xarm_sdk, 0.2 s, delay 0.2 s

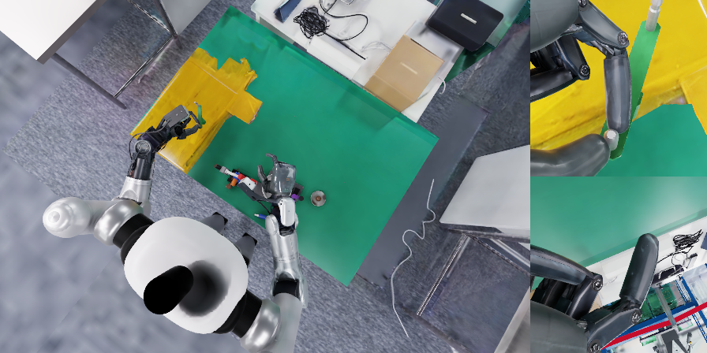R 426 26 273, 35 75 -56, 84 1 54, 40, tips 81 127 65, 56 135 145, 33 96 74, 11 104 76, -12 113 68. L 402 332 177, 47 -72 -51, -84 -55 1, 5, tips 41 -128 74, 6 -121 140, -10 -96 73, -31 -98 75, -50 -97 68. Camera 291 -68 1117, 11 7 -99, 59 -80 1
right.set_servo_cartesian([425.9, 26.4, 273.2, 136.1, -38.5, 121.9])
right.set_gripper_position(323)
right.move_thumb(81.1, 127.0, 65.4)
right.move_index(55.6, 135.5, 144.9)
right.move_middle(32.8, 95.6, 73.8)
right.move_ring(10.8, 104.2, 76.1)
right.move_little(-11.5, 113.4, 67.5)
left.set_servo_cartesian([402.4, 332.4, 177.2, 179.0, -59.6, -55.8])
left.set_gripper_position(47)
left.move_thumb(40.6, -127.8, 73.8)
left.move_index(5.8, -120.6, 140.1)
left.move_middle(-10.2, -96.0, 73.3)
left.move_ring(-30.9, -97.5, 74.8)
left.move_little(-50.0, -97.1, 68.3)

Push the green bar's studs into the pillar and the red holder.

right.set_servo_cartesian([425.9, 26.3, 273.2, 136.1, -38.5, 121.9])
right.set_gripper_position(367)
right.move_thumb(80.6, 127.3, 65.1)
right.move_index(55.5, 134.9, 144.7)
left.set_servo_cartesian([426.9, 203.7, 241.1, 198.8, -68.8, -82.0])
left.set_gripper_position(0)
left.move_thumb(40.8, -127.9, 74.4)
left.move_index(5.8, -120.7, 140.3)
left.move_middle(-10.2, -96.0, 73.4)
